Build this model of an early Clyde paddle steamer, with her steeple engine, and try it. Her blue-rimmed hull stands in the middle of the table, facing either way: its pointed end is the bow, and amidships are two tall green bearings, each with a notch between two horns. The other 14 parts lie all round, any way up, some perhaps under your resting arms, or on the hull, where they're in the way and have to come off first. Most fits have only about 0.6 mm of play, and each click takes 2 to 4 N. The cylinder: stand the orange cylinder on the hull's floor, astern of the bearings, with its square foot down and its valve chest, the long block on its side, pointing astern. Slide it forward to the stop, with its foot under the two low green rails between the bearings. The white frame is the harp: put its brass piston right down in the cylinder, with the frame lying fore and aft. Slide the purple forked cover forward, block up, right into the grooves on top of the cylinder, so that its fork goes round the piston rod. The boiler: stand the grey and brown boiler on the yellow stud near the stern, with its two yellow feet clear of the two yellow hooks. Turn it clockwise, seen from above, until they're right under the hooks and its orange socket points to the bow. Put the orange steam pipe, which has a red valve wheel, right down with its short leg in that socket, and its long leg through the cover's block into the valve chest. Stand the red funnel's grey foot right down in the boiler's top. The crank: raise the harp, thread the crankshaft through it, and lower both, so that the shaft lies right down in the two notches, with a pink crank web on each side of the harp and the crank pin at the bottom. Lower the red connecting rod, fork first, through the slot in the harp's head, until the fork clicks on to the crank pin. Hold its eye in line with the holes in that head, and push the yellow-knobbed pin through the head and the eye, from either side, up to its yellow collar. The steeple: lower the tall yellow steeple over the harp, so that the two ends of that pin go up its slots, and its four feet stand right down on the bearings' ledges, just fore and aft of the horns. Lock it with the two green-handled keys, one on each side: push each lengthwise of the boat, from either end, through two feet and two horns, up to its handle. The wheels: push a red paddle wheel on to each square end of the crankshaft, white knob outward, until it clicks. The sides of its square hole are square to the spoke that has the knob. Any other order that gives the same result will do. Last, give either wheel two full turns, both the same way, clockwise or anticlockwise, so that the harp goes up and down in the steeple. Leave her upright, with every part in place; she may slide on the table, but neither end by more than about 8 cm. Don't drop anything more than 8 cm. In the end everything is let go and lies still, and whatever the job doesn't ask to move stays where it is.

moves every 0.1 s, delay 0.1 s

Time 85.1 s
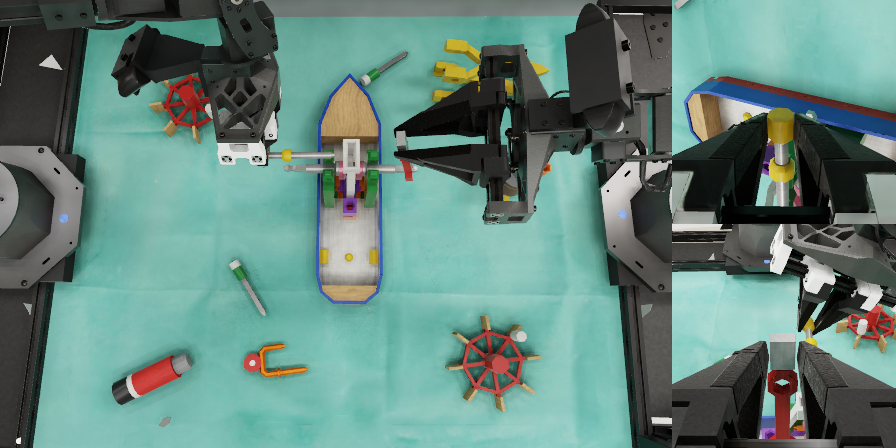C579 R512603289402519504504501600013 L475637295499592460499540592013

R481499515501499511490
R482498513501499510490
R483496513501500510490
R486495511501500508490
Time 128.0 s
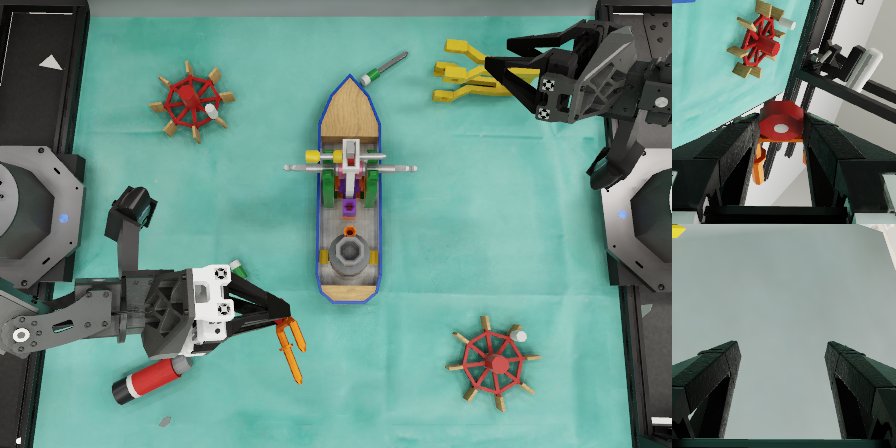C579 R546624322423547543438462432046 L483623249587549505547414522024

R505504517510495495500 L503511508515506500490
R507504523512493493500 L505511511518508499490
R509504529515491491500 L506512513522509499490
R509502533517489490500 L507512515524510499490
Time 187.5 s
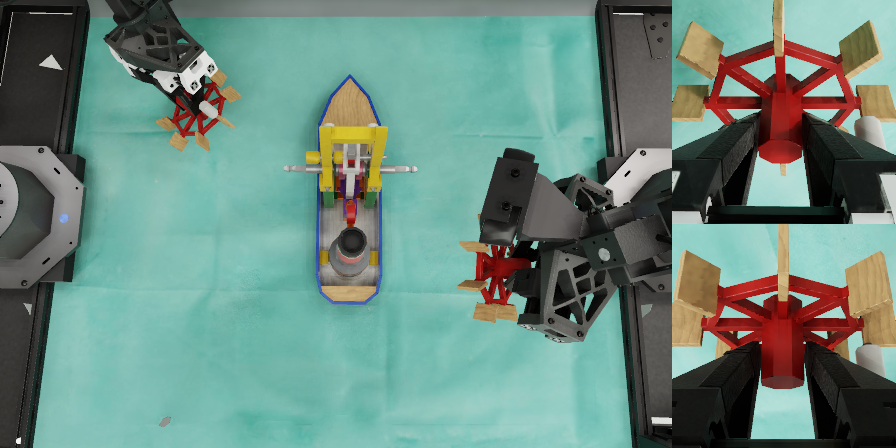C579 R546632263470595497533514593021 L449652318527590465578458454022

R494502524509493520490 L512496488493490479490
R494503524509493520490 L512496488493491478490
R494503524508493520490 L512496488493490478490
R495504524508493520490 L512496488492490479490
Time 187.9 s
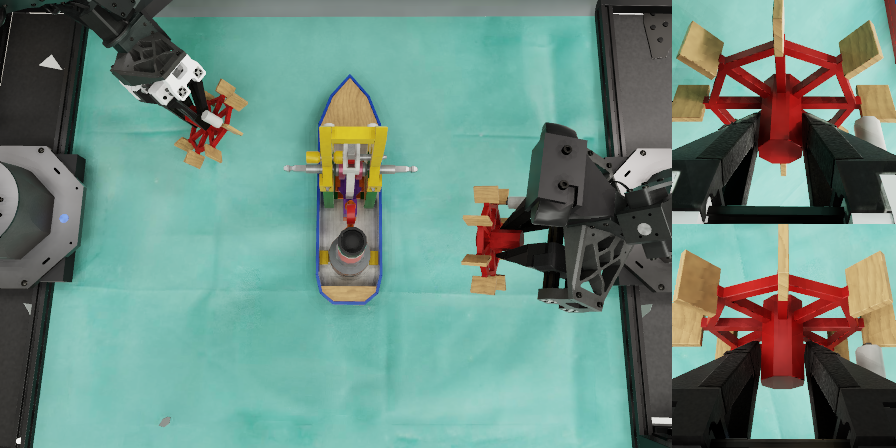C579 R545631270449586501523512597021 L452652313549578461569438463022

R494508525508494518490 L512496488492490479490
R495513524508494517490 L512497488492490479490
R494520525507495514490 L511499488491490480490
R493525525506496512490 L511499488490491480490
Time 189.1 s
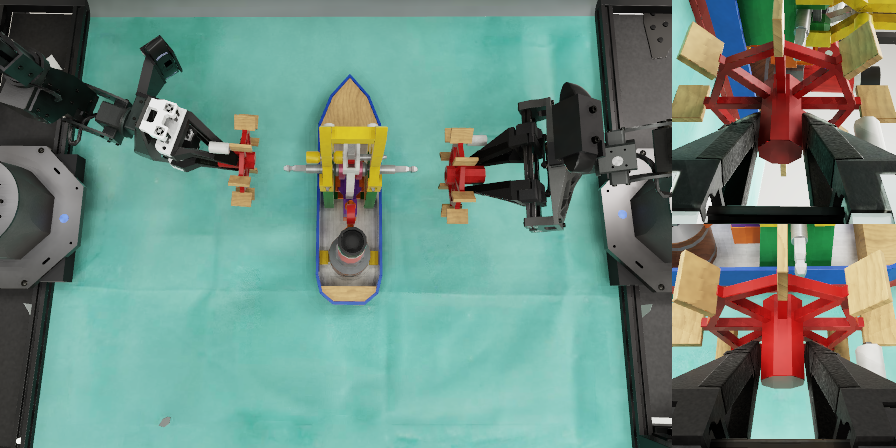C579 R539646294415552504504500600021 L465650298595509469508400498022

R496515505500498502490 L508499493497497493490
R496513506 L508499493498498494490
R495509505499500501490 L508499495499499496490
R493506501 L508498498
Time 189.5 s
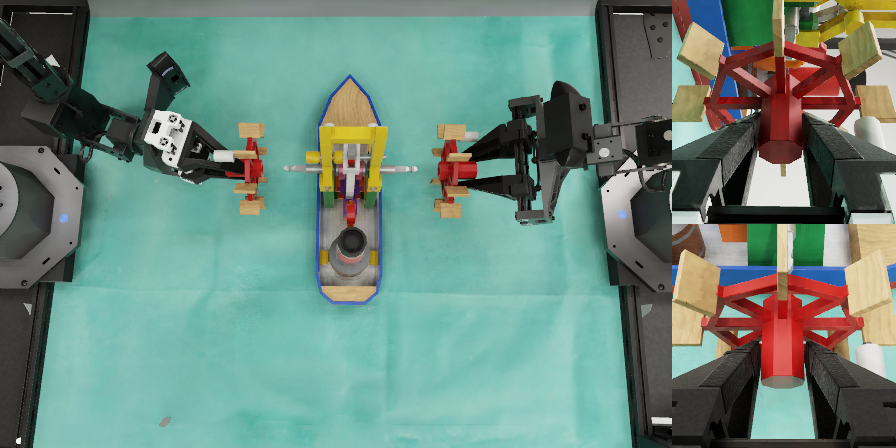C579 R538650295414550502502499600021 L468651295596502472503400501022

R491503501 L509498500
R491503501 L509498499
R493502500 L507499500
R493502498 L506499500
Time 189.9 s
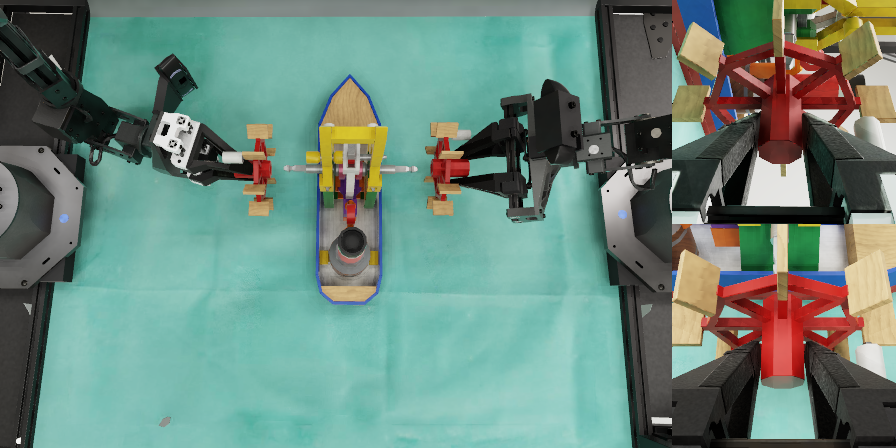C579 R535650296413550503502499600021 L470651295596501472502400501022

R493502498 L506499501
R495502498 L504499500
R497502498 L502498499
R498502498
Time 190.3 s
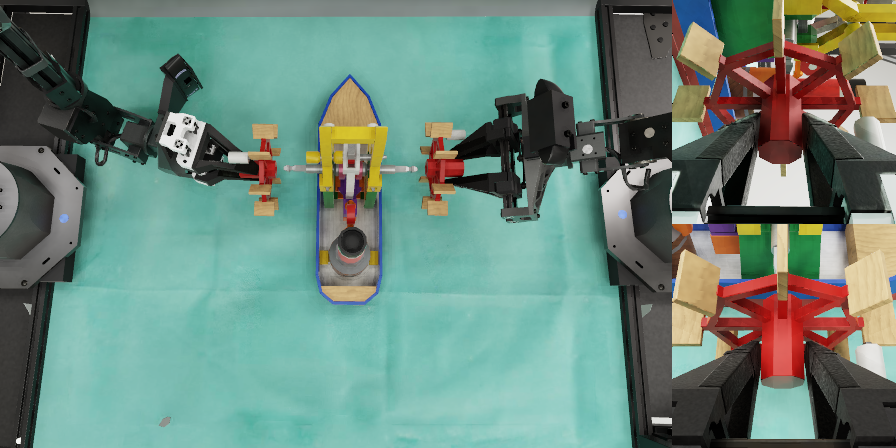C579 R534650296413550502502499600021 L472651295596502472502400501022

R499503498
R498502498
R498501499
hold
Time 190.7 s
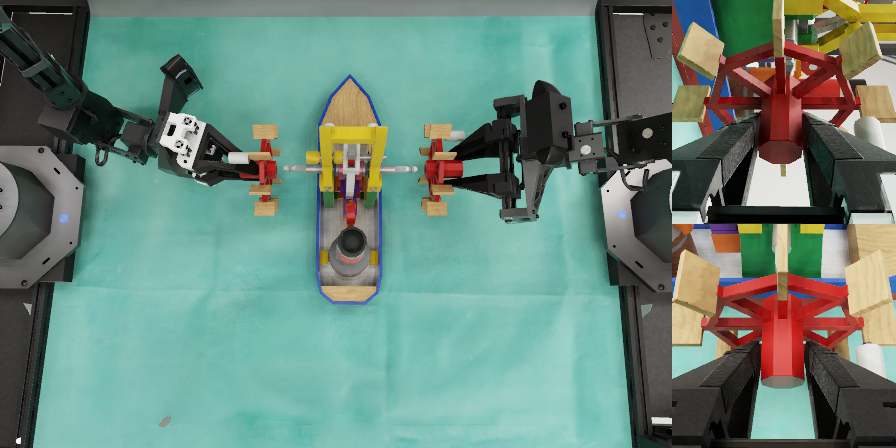C579 R534651296413550502502500600021 L472651295596502472502400501022

hold
hold
hold
hold
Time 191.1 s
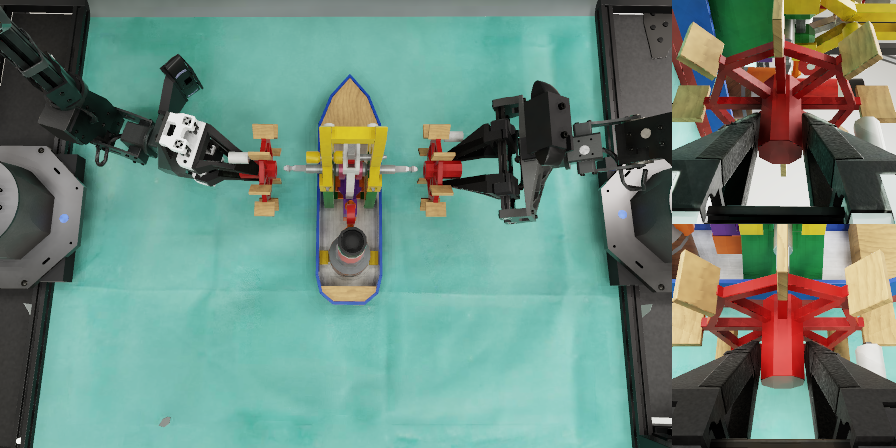C579 R533651296413550502502500600021 L472650295596501472501400501022

hold
L500500500
L500501500
R498500500 L500501499499501501490
R497500500 L500502498
R494500500 L500503497498502502490
R492500501500499501490 L500503496498503502490
R491500500499498500490 L501503498499502502490
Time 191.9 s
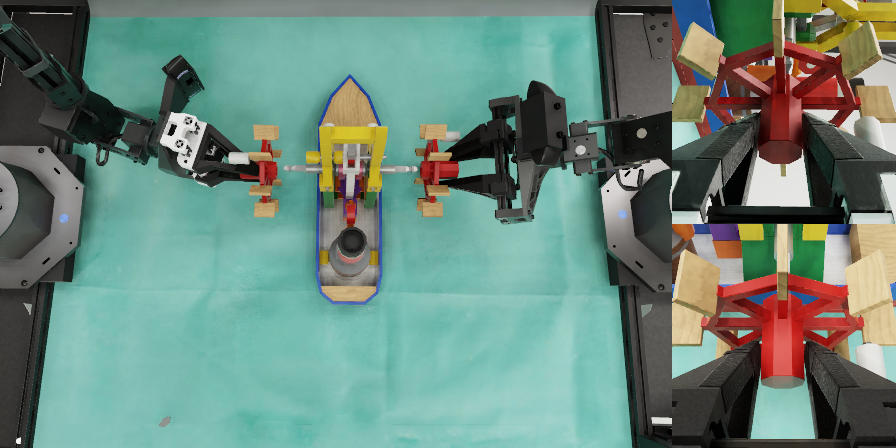C579 R532651296413549501502500600021 L472651294595501470502400503022

R490500501 L502502500500502501490
R490500502 L504500502501501499490
R490500502 L506498503
R489500501 L507498506502500498490
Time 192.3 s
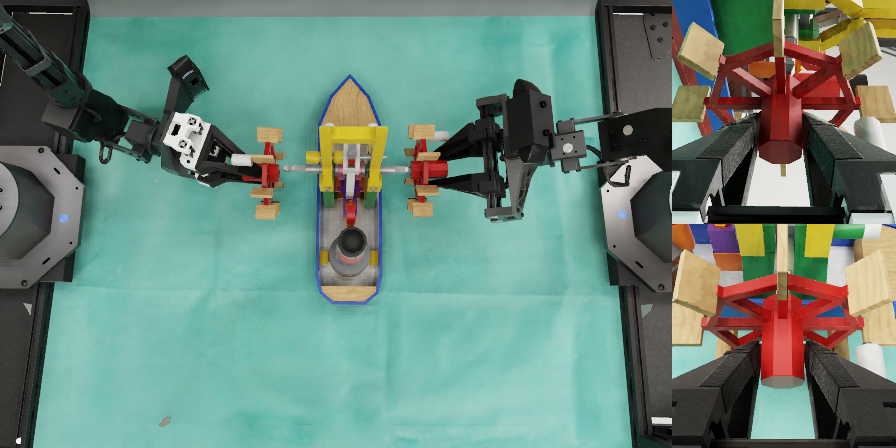C579 R528651296413549500500500600021 L473651295595501469502400502022

R488500500 L507497506502500498490
R489500500500502500490 L508497505502500498490
R489500500 L508498504502499498490
R491500500501502500490 L510499503
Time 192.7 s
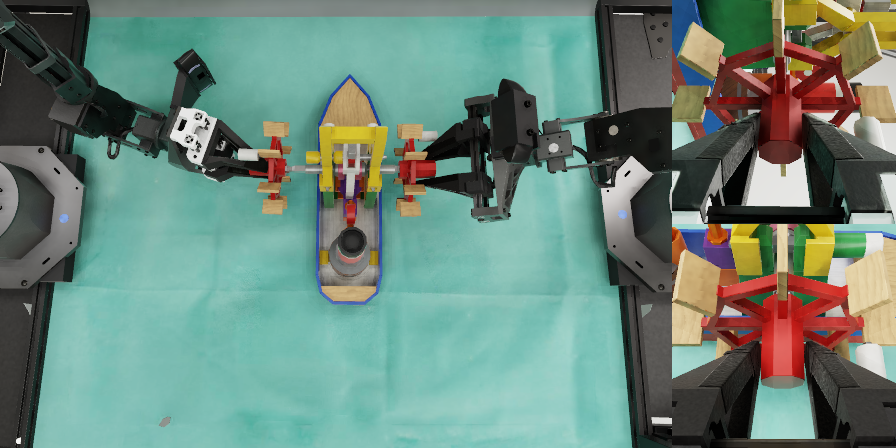C579 R525651296413549501501500600021 L475650296595500468500400500022

R494499501 L511500502500498500490
R496499500 L512501501
R497499500 L511501501500497501490
R498500501 L509501501
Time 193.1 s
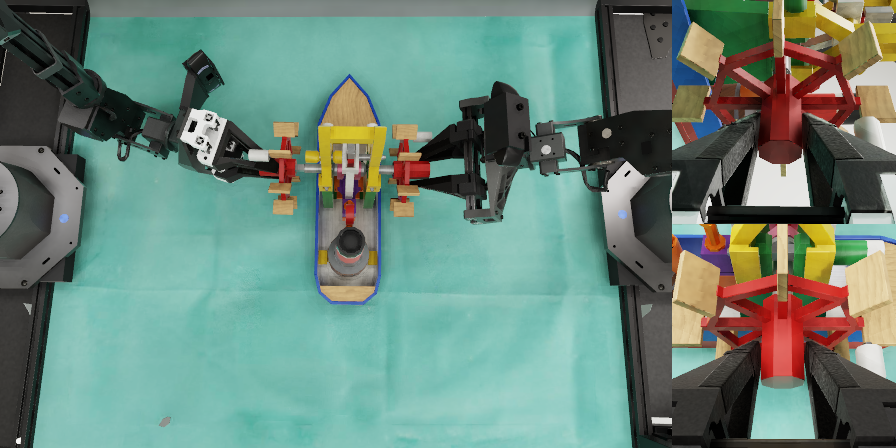C579 R523651296413549502502500600021 L479650296595499469499400500022

R498499501 L508501501500498501490
R498499501 L509502500500498501490
R498499501 L508501500
R498499501 L506502500
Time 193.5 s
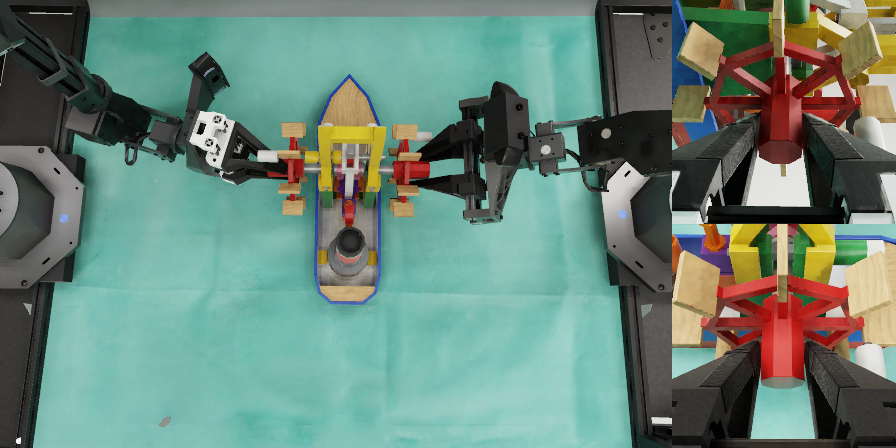C579 R523651296413549502502500600021 L481650295596500472500400501022

R498499501 L506501500500499501490
R498499501 L506501500
R498499501 L506501500
R498499501 L506501500
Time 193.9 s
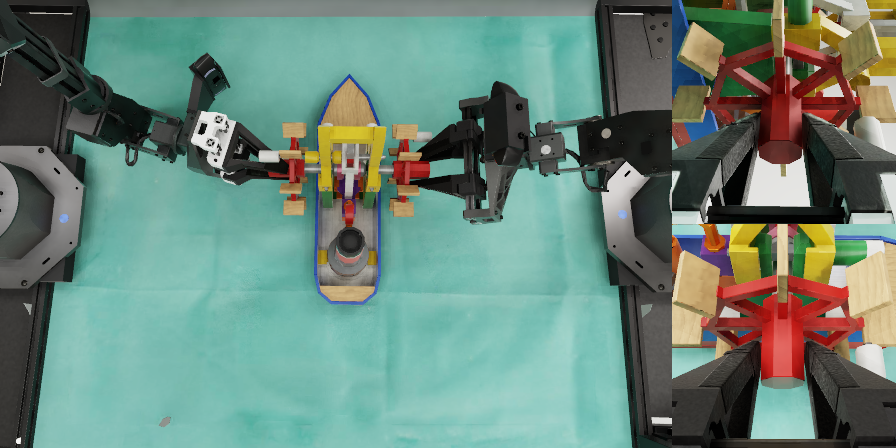C579 R523651296413550502502500600021 L482650295596500472501400501022

R498499500 L506501500
R498499500 L506501499
R498499501 L506501500
R498499501 L506501500
R498499500 L505501500
R498499500 L505501500
R498499501 L505501500
R498499501 L505501500
R498499500 L505501500
R498499500 L505501500
R498499501 L505501500
R499500500500500500514 L503501500500500500514
R501500500500500500512 L501501501500500500512
R501500500500500500508 L500501500500500500507
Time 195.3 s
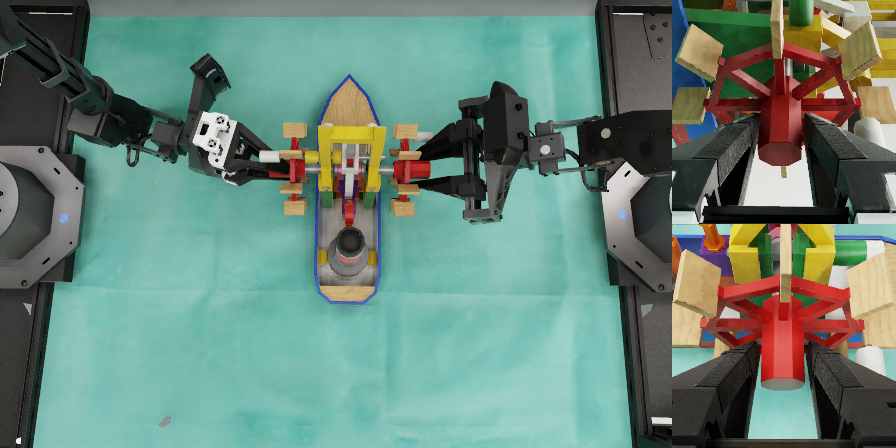C579 R523651296413550502502500600031 L482650295596500472500400501032

hold
R505498500 L496501502
R508496500 L492502503
R517491502 L482501507
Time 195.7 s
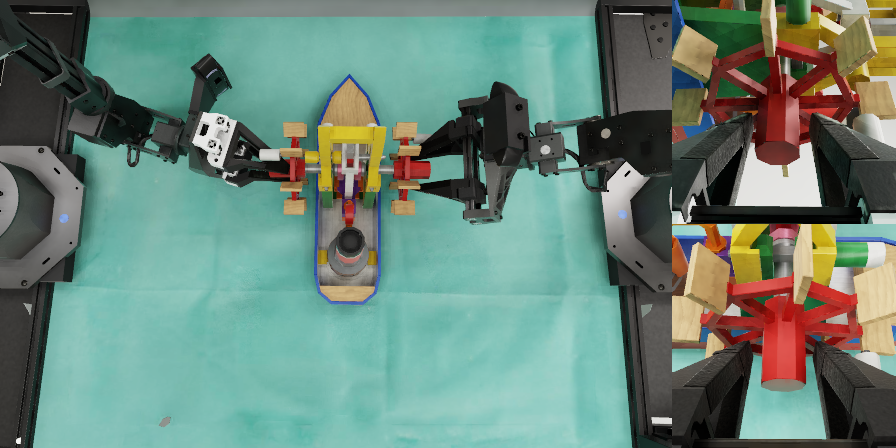C579 R523650295413549502501499600032 L482650295596499471500400501032

R526489503500501501500 L473501512
R526490512500501504500 L471497519500495500500
R522492518500501506500 L471492522501492499500
R515498524500501509500 L475487525502490498500
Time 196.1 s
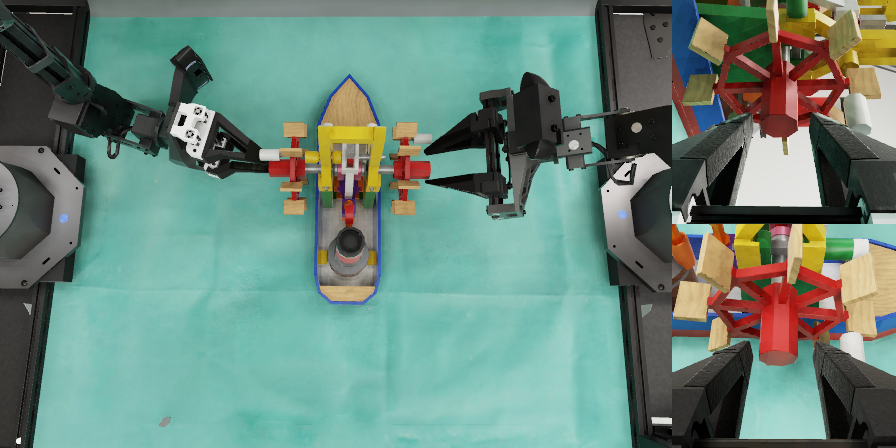C579 R530646298411545502501499600032 L473649300597499475500400501032

R510502526500501510500 L477483529503488498500
R503507521499501508500 L480482529503488498500
R498510513499501505500 L483485526503489498500
R495509507 L486489521502491499500
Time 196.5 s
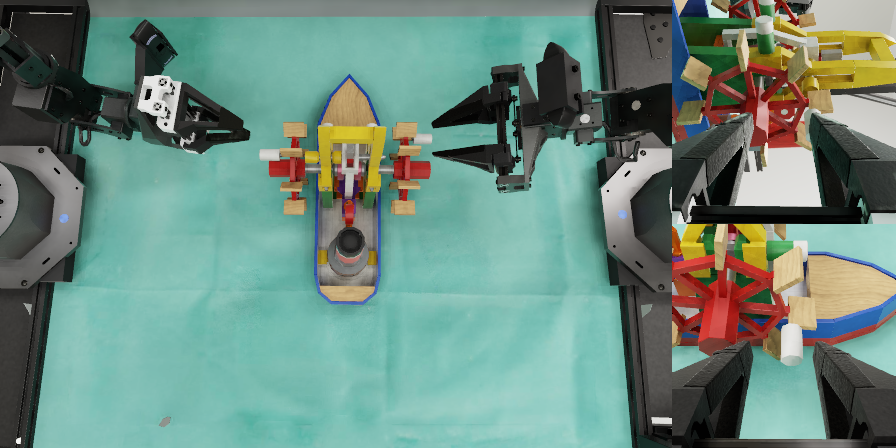C579 R531647306406535502502500600032 L467643310599497488496400497032

R493506505 L488491517502492499500
R493504504 L490492514502494499500
R494503502 L491494512501494500500
R495502500 L492495510501495500500
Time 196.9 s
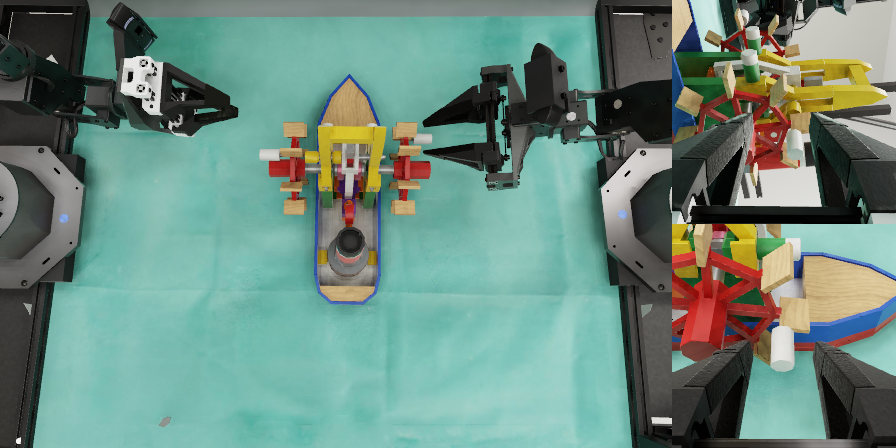C579 R528649307406534502503500600032 L464640314600495494495400495032

R495502500 L493497508500496500500
R496502500 L493498507500496500500
R497501500 L493498507500496500500
R497501500 L493497508500496500500
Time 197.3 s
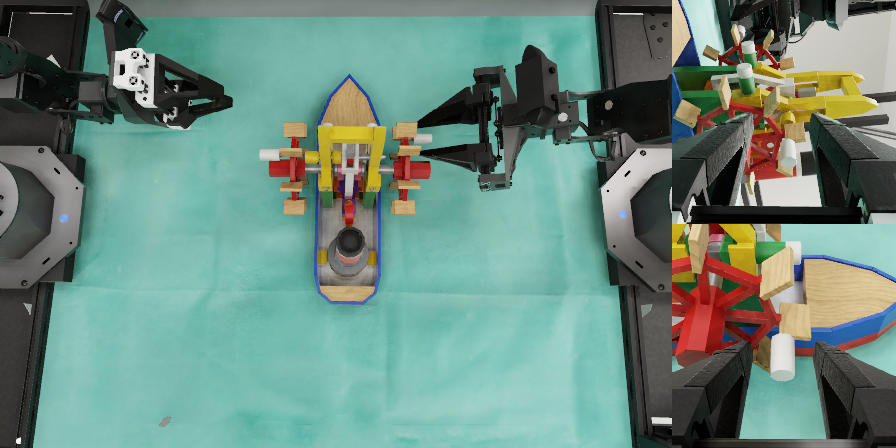C579 R526650307406534503503500600032 L463638317600494498494400493032

R498501500 L494497508500496500500
L495499506
L496500502
L497501502
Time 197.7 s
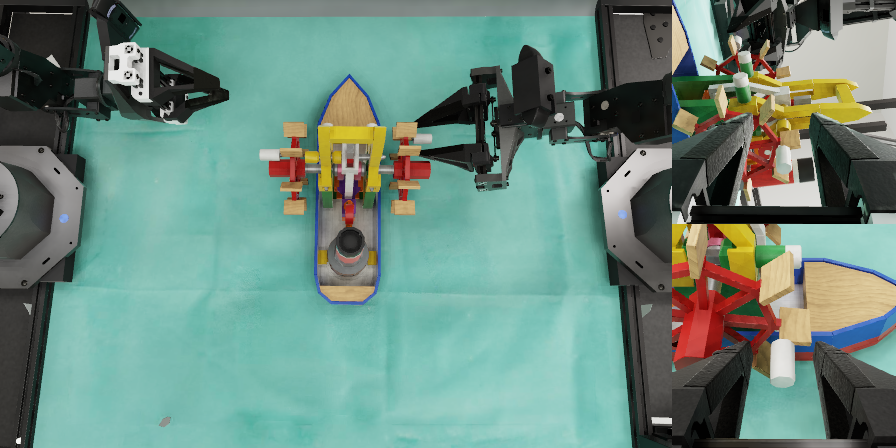C579 R526650307406534503503500600032 L462637319600494500494401492032

L497501502
L497501502
L497501502
L498501501
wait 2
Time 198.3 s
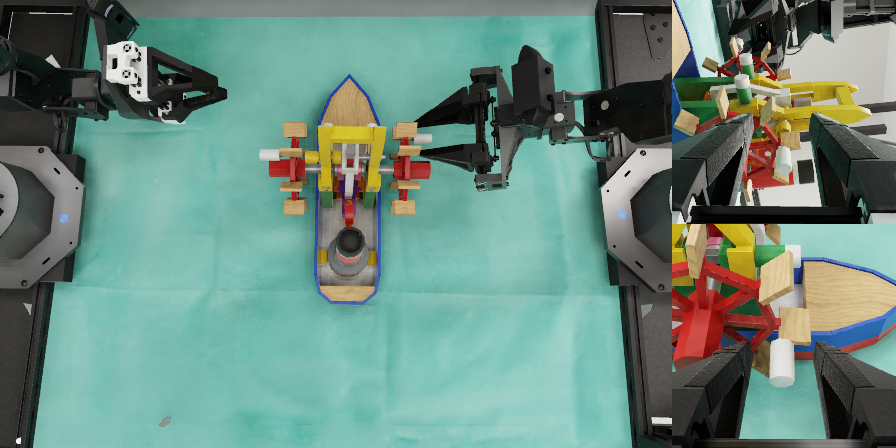C579 R526650307406534503503500600032 L461638319600494501494400493032

hold
R501502500
R501504500
R501505499
R501505499
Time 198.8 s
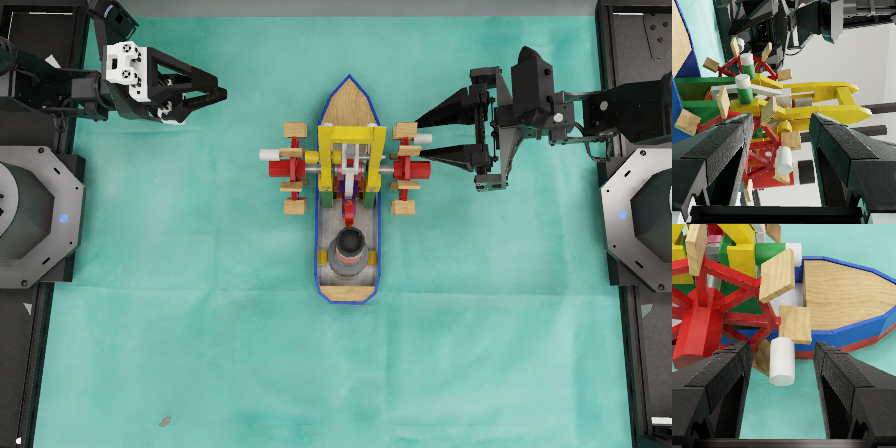C579 R526650307406534503502499600032 L461638319600494501494400493032

R501503500
R501502500
hold
R501502499
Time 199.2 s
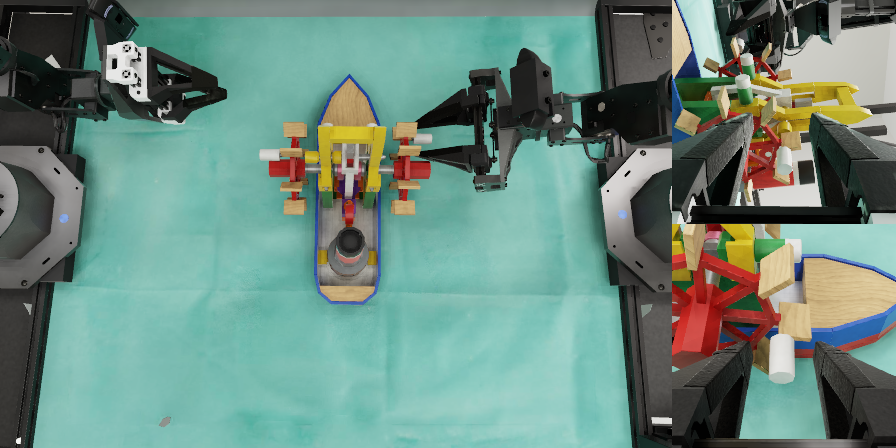C579 R526651307406534503503499600032 L461638319600494501494400493032

hold
R501501500
R501501499
hold
R501501500500500500476
R501501499500500500476
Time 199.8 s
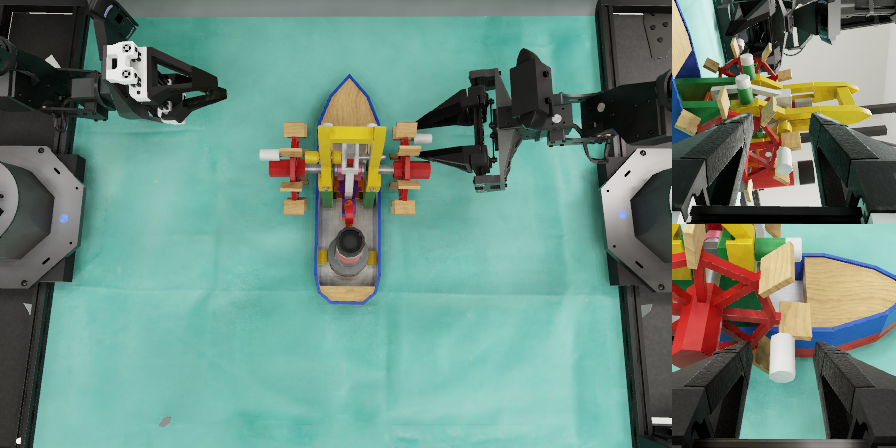C579 R526651307406534503503500600021 L461638319600494501494400493032

R500500500500500500487
hold
hold
hold
R501504499
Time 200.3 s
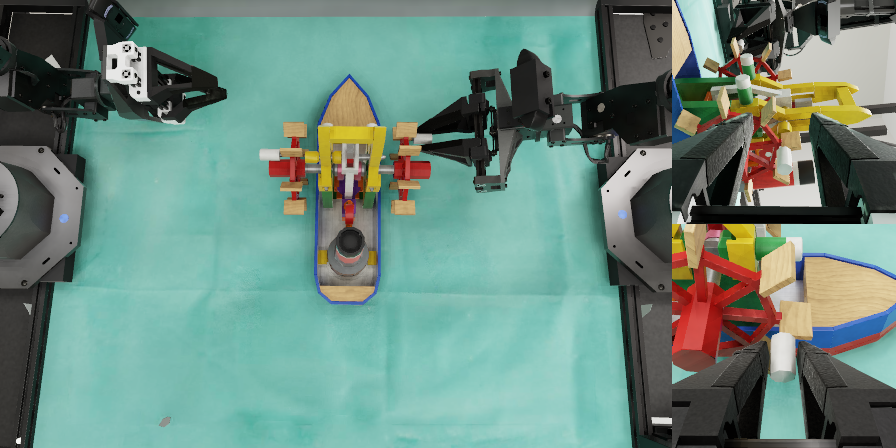C579 R526651307406534503503500600013 L461638319600494501494400493032

R501508498
R500515495
R499521491
R499522484
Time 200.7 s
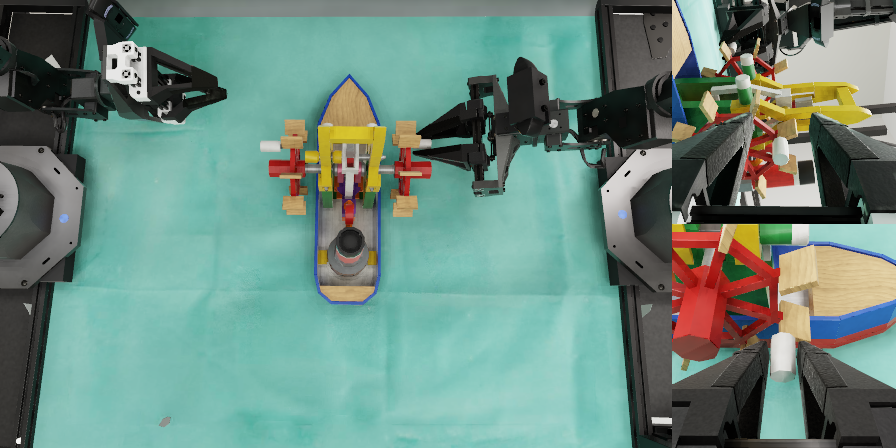C579 R526656305406534502502499600013 L461638319600494501494400493032

R499520478
R499513473
R500507470
R500499468
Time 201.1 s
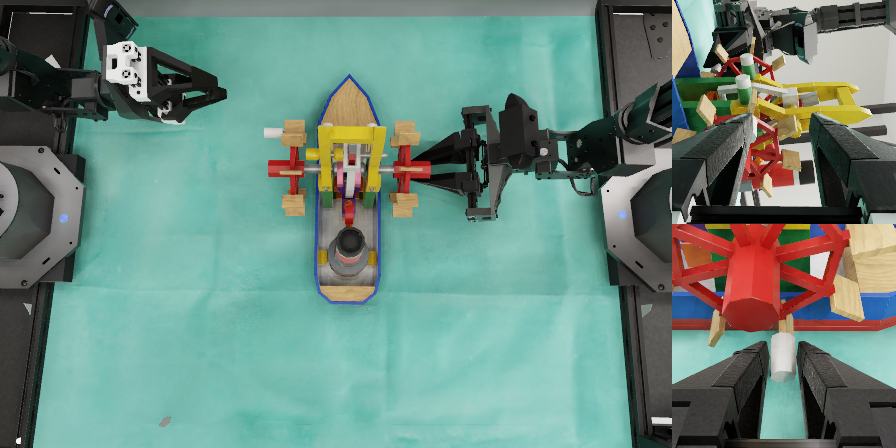C579 R525661297406534503503500600013 L461638319600494501494400493032

R500492468
R500484470
R500476473
R500470480
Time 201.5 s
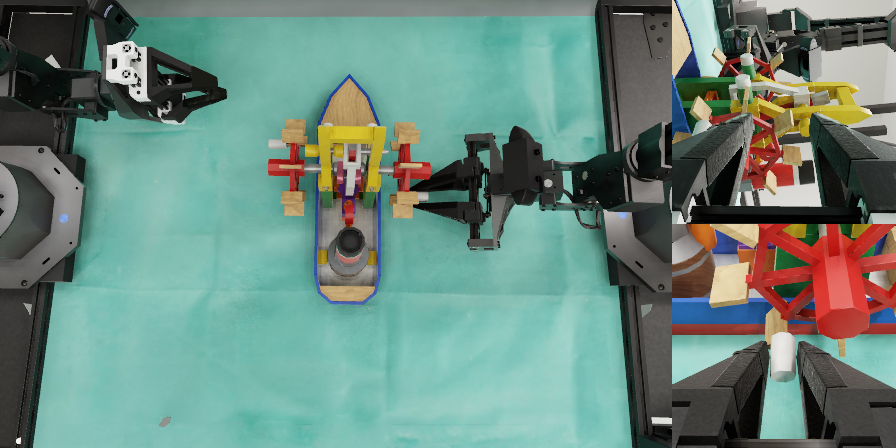C579 R525658288406534504504499600012 L461638319600494501494400493032

R500466487
R500465497
R500464504
R500468513
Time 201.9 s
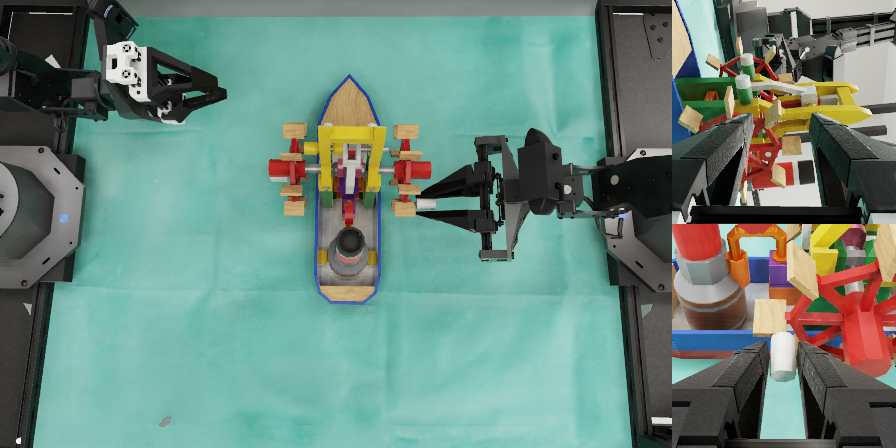C579 R526646284406535503502499600012 L461638319600494501494400493032

R499470520
R499477527
R498482531
R498492534
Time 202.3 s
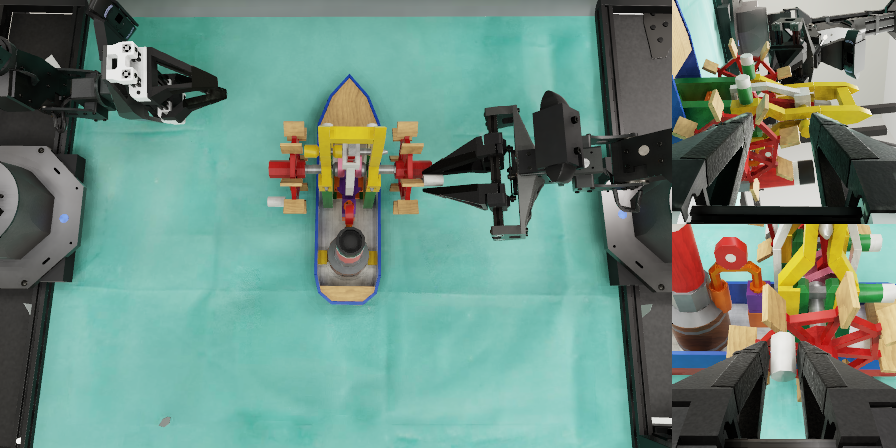C579 R526640290406535502502500600012 L461638319600494501494400493032

R498500537
R498509534
R498517529
R497522522
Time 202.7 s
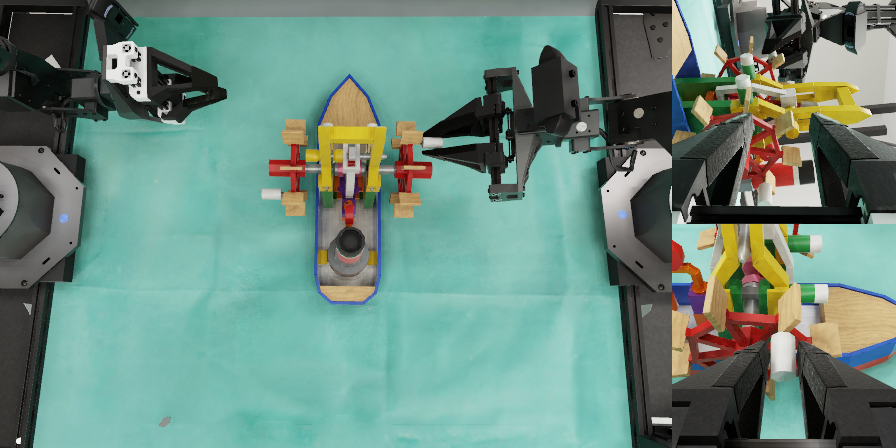C579 R527642304406535503503500600012 L461638319600494501494400493032

R497526517
R497529508
R497530502
R497527493
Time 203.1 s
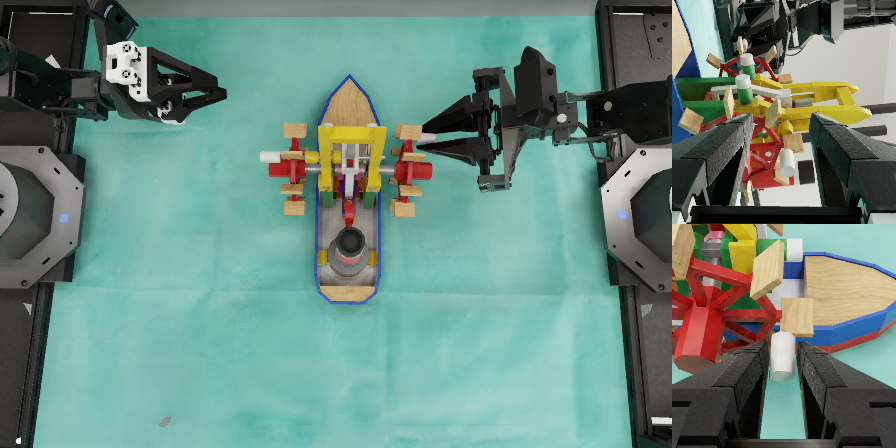C579 R526653307406535502502500600012 L461638319600494501494400493032

R497525486
R498520480
R498516475
R499508471
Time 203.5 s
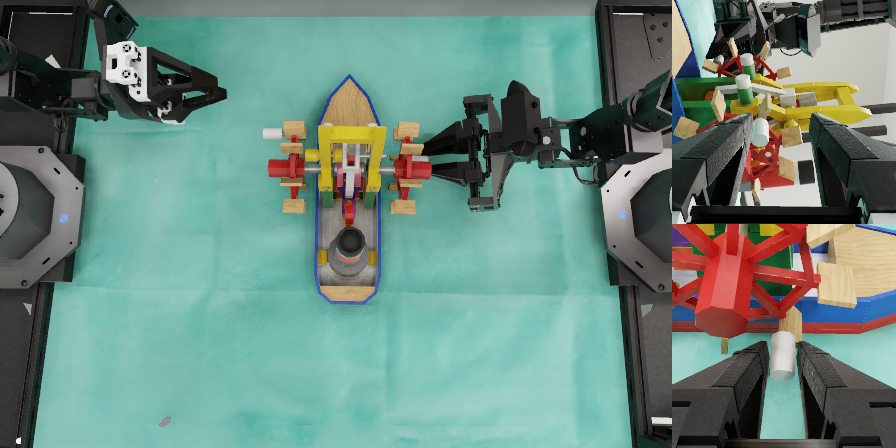C579 R525661300406534502502500600012 L461638319600494501494400493032

R500502468
R500493468
R500486469
R500478473
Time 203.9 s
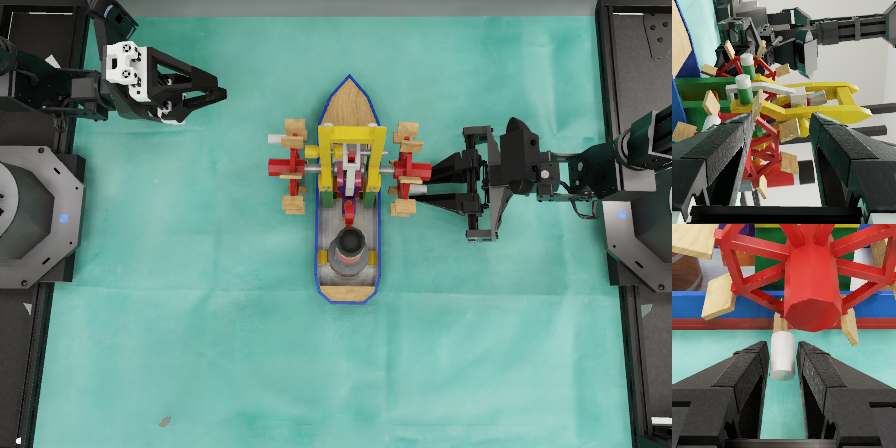C579 R525660291406534503503500600012 L461638319600494501494400493032

R500472478
R500467486
R500464493
R500464503
